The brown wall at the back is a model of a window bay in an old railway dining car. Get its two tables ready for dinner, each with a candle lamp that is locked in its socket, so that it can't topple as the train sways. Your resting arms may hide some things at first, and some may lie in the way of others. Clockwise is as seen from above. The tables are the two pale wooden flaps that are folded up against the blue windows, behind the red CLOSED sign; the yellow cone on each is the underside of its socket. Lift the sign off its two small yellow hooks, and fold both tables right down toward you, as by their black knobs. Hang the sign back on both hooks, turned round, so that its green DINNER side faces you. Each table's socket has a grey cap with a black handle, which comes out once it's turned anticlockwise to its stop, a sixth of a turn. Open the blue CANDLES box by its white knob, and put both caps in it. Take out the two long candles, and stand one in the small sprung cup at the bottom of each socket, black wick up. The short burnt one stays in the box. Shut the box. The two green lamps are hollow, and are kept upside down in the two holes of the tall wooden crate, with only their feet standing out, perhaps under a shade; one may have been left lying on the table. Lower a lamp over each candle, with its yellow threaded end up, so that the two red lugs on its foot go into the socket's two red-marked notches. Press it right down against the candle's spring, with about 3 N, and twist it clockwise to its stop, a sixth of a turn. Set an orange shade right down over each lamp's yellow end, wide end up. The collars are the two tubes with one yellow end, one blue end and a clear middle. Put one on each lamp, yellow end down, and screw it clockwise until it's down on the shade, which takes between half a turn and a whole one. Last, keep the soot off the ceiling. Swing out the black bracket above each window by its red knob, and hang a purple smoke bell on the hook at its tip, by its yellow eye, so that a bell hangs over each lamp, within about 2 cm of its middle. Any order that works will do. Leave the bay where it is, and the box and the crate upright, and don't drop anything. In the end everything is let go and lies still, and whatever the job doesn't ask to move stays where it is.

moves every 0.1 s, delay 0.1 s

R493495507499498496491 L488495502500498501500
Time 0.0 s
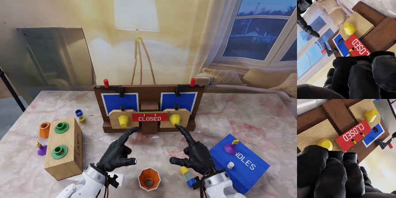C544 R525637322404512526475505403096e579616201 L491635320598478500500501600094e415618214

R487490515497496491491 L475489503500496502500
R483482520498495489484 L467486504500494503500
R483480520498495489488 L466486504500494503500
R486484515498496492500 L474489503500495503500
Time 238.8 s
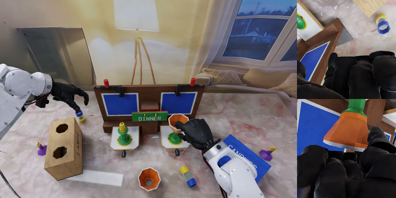C544 R530636340431566530505545411009e563624216 L426626364563568463505543590056e393586269

L498514515508505515500
L499514516509505515500
R500493497 L499514515509505516500
R500486494 L501513515509505515500
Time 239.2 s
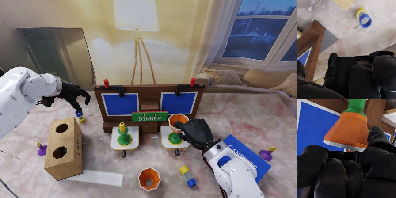C544 R529636340431566529505545411009e563624216 L424632371543585470502532595056e394587271

R501475490 L501512515509505515500
R502469487 L501513515509505515500
R493481479500498500500 L501512514508505514500
R485496472500496500500 L501511512507504513500
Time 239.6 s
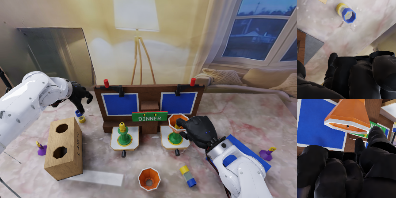C544 R529627336431567529506545411009e563623212 L422638377522596481503519598056e396588272

R485505475499496501500 L501507509505503510500
R486511477499496501506 L500507508505503509500
R485517475499496501506 L498508510506503511500
R485519475498496501500 L498509508504503510500
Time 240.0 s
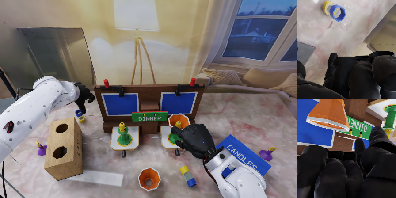C544 R523629326429566525510545411012e563622205 L422641381505599489505511599056e398589273

R486521476498496501505 L499509507504503510500
R486523476498496500500 L496507508505503511500
R485525475497496500500 L497509506504503511500
R485523474497496501500 L496509506503503511500
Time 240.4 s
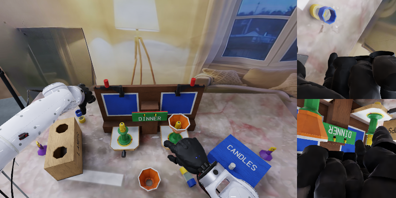C544 R517637317427566520515543411017e563619198 L420645384490599496508505600055e399590274

R485523473498496501500 L496509506503503512500
R486523473498496500500e508492488 L496508505504503511500
R486524473497496500500e509492489 L496509504503504511500
R486524473498496500500 L495509503502503512500
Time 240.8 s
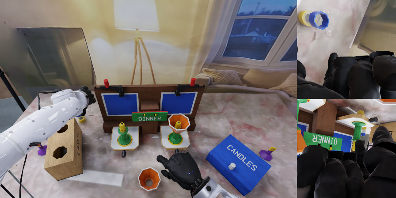C544 R511645307426565515519542411017e564617193 L417649386473596502512501599055e401591275

R487522475498496501500 L496509503502503511500
R492514483498497501500 L499504503502502506500
R494512487 L499503502501502505500
R493512488499498500500 L499503502501502506500
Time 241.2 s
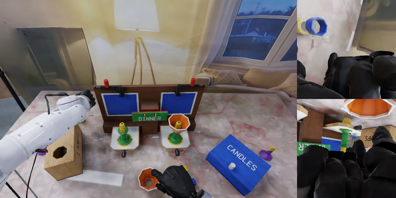C544 R507652299425565510523540411017e566615190 L415652387461592505515501599055e402591275

R493513488 L500503502501502505500
R495509491 L500502502501501504500
R496508492 L500501502501501504500
R496507493499499500500 L500501502501501503500
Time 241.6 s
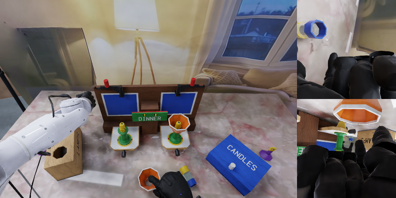C544 R504656296425565508524540411017e566614189 L415654387455589507517501599055e403592276

R496506494 L500500502501501502500
R497505495 L500500502501501502500
R497505495500499500500 L501500502501501503500
R497505495 L501500502
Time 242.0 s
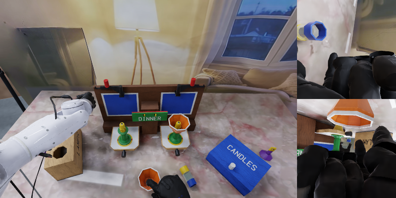C544 R503658294424565507525539411017e566614189 L414654387452587508518501598055e404592276

R498503497 L501499502
L501498502
L501498502
L501498502
L501498501
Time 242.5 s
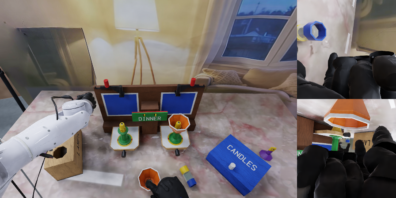C544 R502659293424565507526539412017e566614189 L414655387451587508518501598055e404592276

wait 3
R499510504
R497520508
R498515508
R498511507
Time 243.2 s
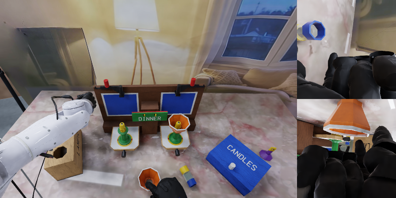C544 R502664294425565506526539411017e565616192 L414654387451587509519501598055e404592276

R498513508
R498510506
R498506505
R498506504
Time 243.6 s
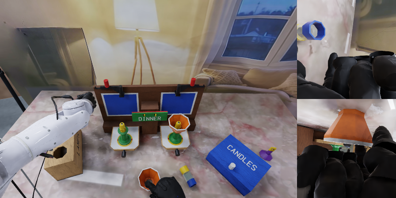C544 R501669296425565506526539411017e565618195 L414654387451587509519501598055e404592276

R499504503500500501481
R499501502499500501481
R499499502
R500499502
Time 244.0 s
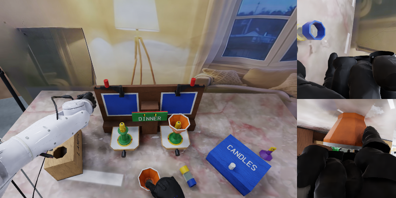C544 R501670296424565506526538411000e564618196 L414654387451587509519501598055e404592276

R500499501
R500496501
R500493501
R501487501
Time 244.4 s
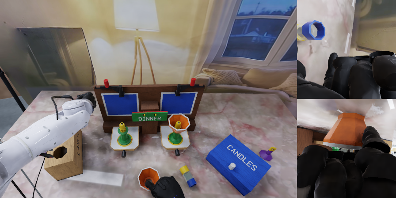C544 R501669297424565506526538411000e564618196 L414654387451587509519501598055e404592276

R501484501
R501489500
R501496500
hold
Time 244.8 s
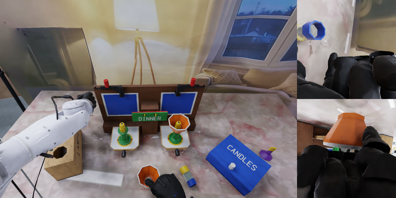C544 R501665297424565506526538411000e564617194 L414654387451587509519501598055e404592276

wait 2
R496489508501498500500
R491479515501497500500
R486468524502497501500
R483464527502496501500
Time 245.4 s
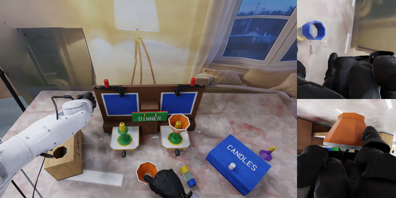C544 R499660300424565504528538412000e564619197 L414654387451587509519501598055e404592276

R481460531503495501500
R481459532503495501500
R481458531502496501500
R482457529502496501500
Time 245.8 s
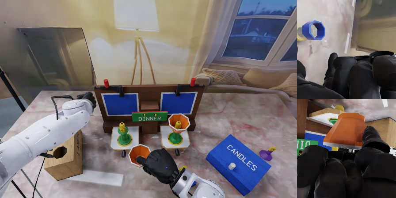C544 R492646312424565499534539414000e560622206 L414654387451587509519501598055e404592276

R482454526503495502500
R483453524502495501500e495506535
R484453525502496501500e497504538
R485454525503495500500
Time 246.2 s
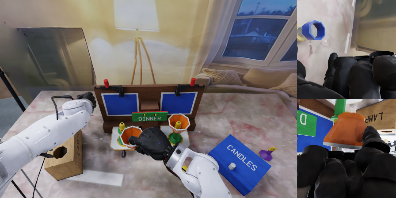C544 R486629322423563495538540417000e556625219 L414654387451587509519500598055e404592276

R483463527502495500500
R481470530502495500500
R484487524501496499500e501496537
R489498516e507496525
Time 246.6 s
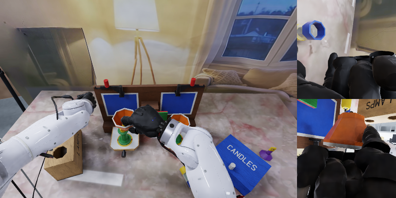C544 R480617332423564491544541420000e553625234 L414654387451587509519500598055e404592276

R493506510499498498500
R494505507
R495503507
R495503505499499499500
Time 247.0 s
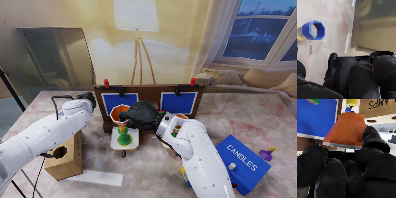C544 R478618337425565489546540421000e555624242 L414654387451587509519500598055e404592276

R495502505e505497511
R495501506e507497512
R496503505500499499500
R498502502
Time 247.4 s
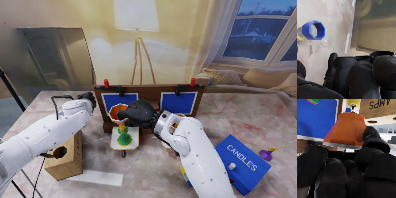C544 R476619339425565487547539421000e556623245 L414654387451587509519500598055e404592276

hold
hold
hold
R499505499
R499510499
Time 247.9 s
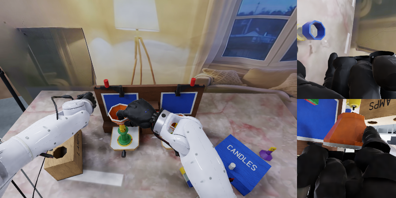C544 R476619339425565487547539421000e556623245 L414654387451587509519500598055e404592276

R499518499
R500522499
R500522499
R500519499
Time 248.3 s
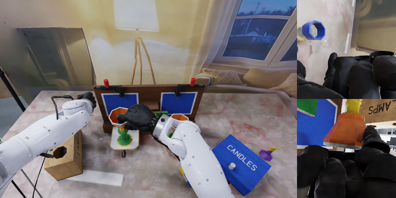C544 R475625339425565487548539421000e556623245 L414654387451587509519500598055e404592276

R500512499e506499502
R500509500e506499502
R500509500
R500506500
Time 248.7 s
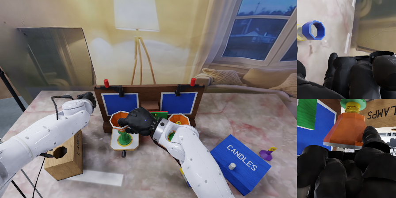C544 R475630339425565487548539421000e558623245 L414654387451587509519500598055e404592276

R501506500
R500507500
R500508500
R500508500
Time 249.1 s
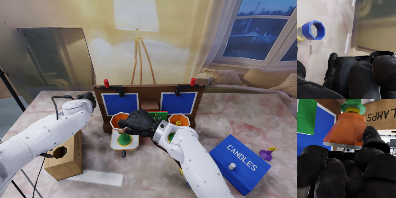C544 R475633339425565487548539421000e558623245 L414654387451587509519500598055e404592276

R500508500
R500508500
R500504500
hold
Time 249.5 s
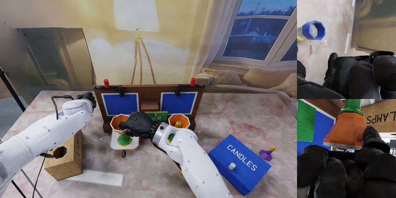C544 R475635339425565487548538421000e558623245 L414654387451587509519500598055e404592276

hold
hold
R501501500499500500514
R501500500499500500511
R500500500500500500507
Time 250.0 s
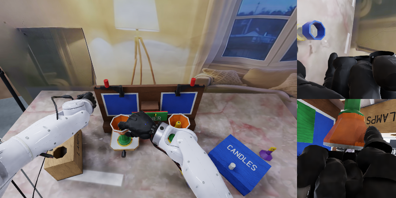C544 R475635339425565486548538421005e558623245 L414654387451587509519500598055e404592276

hold
hold
hold
R502492497 L497492506503501498500
R504484495 L494483512506501496500
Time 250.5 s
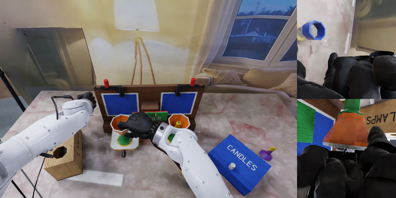C544 R475635339425565486548538421008e558623244 L415654388452587510519500598055e404592276

R506476492 L487481510505497497500
R506475491 L485486505503494498500
R505477491 L487491502501494499500
R503486495 L491495501501497499500
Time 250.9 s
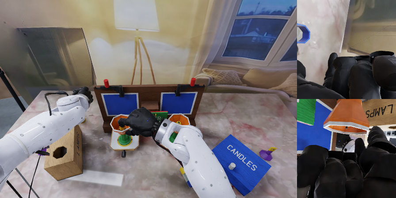C544 R477626336425565486548538421008e559623242 L411648391454588513515494599055e403591276

R502495498 L489498500499493500500
L487501498497488501500
L491500499498490501500
L498503499498493500500
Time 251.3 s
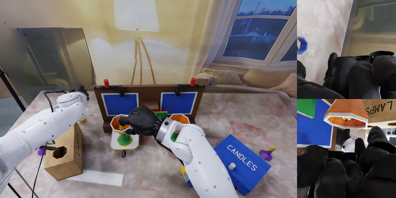C544 R478624335425565487548538421008e560623241 L406647391452588506504495600055e405591278

L499507497498493501500
L502507497498494501500
L501507497498494501500
Re505499502 L501507498497494501500
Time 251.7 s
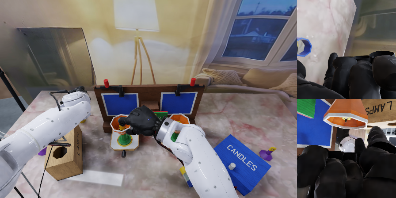C544 R478624335425565487548538421008e560623241 L406649390451587499494498600055e409591280

Re505499503 L501506498498495501500
L501503499
L500502499
hold
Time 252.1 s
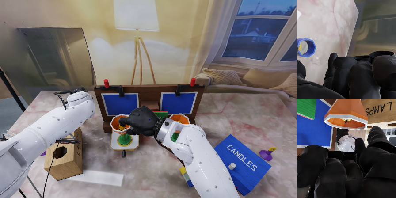C544 R478624335425565486548538421008e561623241 L406651389450586495489500599055e412592282

hold
hold
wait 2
L500513500500498500500
L499524499500497500500
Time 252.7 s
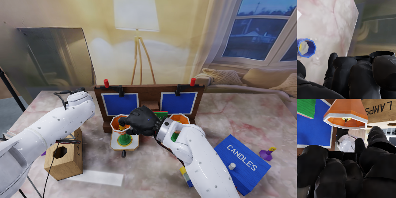C544 R478624335425565487548538421008e561623242 L406652389450586494488499599055e413592282

L500520498
L499517498
L499517500
L500513499
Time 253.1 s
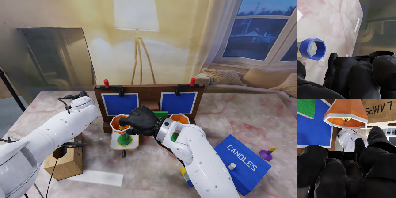C544 R478624335425565487548538421008e561623242 L406659389450587494486499599055e418594283

L499509499
L500509500
L500506500499500500460
L500502500499500500460
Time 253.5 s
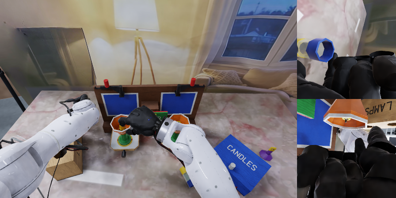C544 R478624335425565487548538421008e561623242 L406663389450586493486500599043e421595284

L500499500500500500473
L500499500500500500475
L501500501500500500475
L499500500500500500475
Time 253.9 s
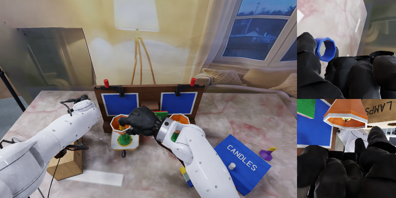C544 R478624335425565487548538421009e561623242 L406664389450586493486500599029e421595284

L500497500
L500493500
L500489500
L500485500
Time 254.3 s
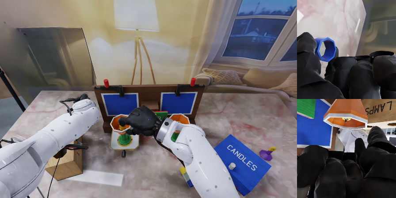C544 R478624335425565487548538421009e561623242 L406662389450586493486500599029e420594284

L500489501
L500494502
L500499500
hold
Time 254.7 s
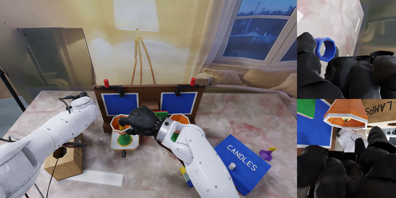C544 R478624335425565487548538421009e561623241 L406659389450586493486500599029e417594283

hold
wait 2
R514498499498503503500 L504492498503503497490
R529496497496506507500 L509484497507506494490
R539497497495509508500 L511478494508507493490
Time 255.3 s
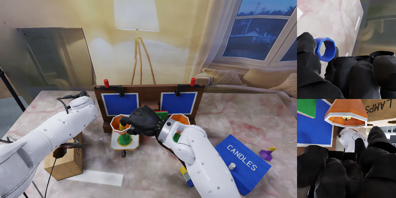C544 R481623334423562487544539419009e562623239 L407656389452588497489498599029e414594281

R539498496494509507500 L514477491507507493490
R534498496495508506500 L513478491507506494490
R534498496496508507500 L512477487506505495490
R536497496495508508500 L513476483505506496490
